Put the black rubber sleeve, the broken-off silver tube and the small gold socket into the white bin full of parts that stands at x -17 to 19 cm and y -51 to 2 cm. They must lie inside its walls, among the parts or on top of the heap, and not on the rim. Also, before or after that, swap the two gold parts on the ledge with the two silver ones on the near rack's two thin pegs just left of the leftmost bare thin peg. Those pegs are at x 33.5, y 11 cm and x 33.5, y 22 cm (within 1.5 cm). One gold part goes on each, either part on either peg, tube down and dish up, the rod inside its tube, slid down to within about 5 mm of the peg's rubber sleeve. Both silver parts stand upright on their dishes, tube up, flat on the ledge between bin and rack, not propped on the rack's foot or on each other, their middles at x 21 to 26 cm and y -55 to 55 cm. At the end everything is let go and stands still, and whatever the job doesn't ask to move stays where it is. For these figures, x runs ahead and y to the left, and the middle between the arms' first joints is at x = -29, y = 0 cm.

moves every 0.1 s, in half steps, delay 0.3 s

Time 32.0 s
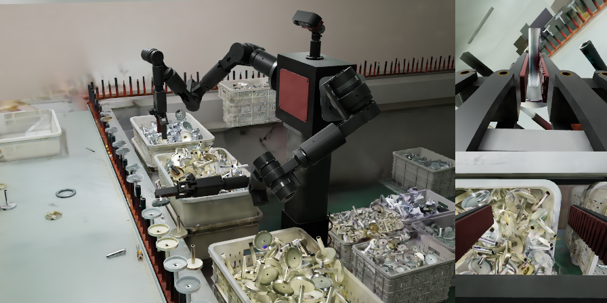C520 R425683787501600501466499594086e458651827 L438686641406499465475570567012e530645605

L519568501531504509500e524528517
L522570499531504509500e525528520
L523566500531504509500e524528522
L523560502532504512500e526528522
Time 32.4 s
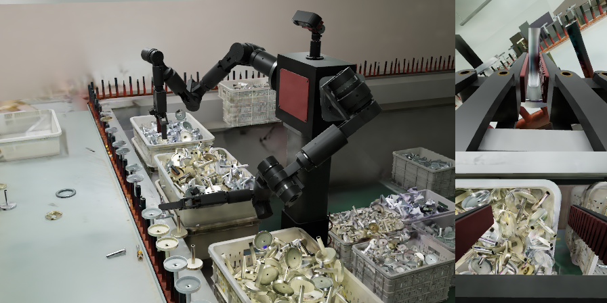C520 R425683787501600501466499594086e458651827 L441701640406500467471548583012e534651609

L521554501530504511500e526526522
L520550503529504508500e523522519
L518544504527504508500e521520518
L518536504521504506500e520518516
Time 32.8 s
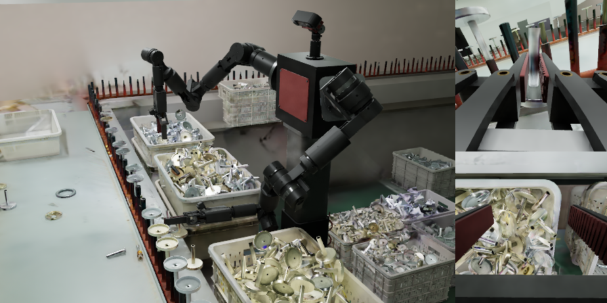C520 R425683787501600501466499594086e458651827 L445712641405499470471526592012e539655612

L514528503518502504500e517514512
L509520503513502505500e513510511
L508510503508502503500e508506507
L504504501e504502501
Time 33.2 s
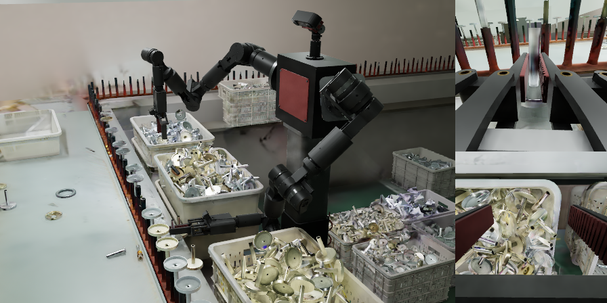C520 R425683787501600501466499594086e458651827 L448721641404499473473503596012e543659616

hold
hold
hold
hold
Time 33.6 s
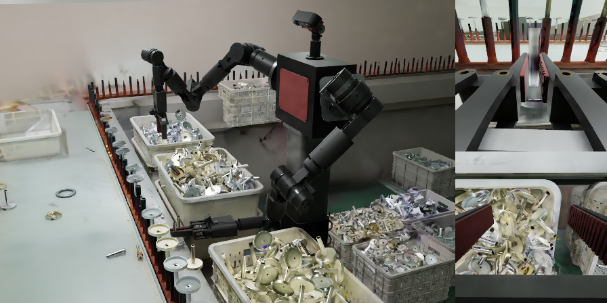C520 R425683787501600501466499594086e458651827 L449723641404499473473500596012e545661617

L502510505
L505518508
L507520509
L505516508
L503512503e523516506
L501512503e525516503
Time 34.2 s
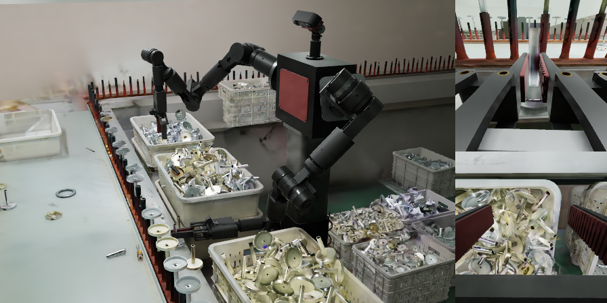C520 R425683787501600501466499594086e458651827 L450725642404499473473500596012e546662619

L503508499500500500524
L503504499500500500524
L500502500500500500518
hold
